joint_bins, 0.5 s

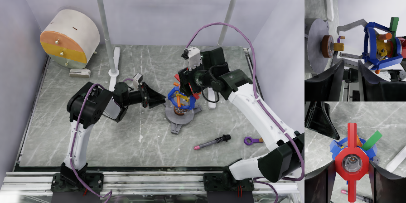R joints 26 80 79 -43 -8 -7, 322 -126 241, 57 43 -70, 60 -80 -1, 56. L joints -27 126 50 74 46 -89, 341 -36 105, 28 -96 -1, 2 -1 100, 26. Camera -175 42 954, 51 -4 -86, -1 -100 4

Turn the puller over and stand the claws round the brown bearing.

128 130 129 127 128 129 44 128 128 128 128 128 128 74
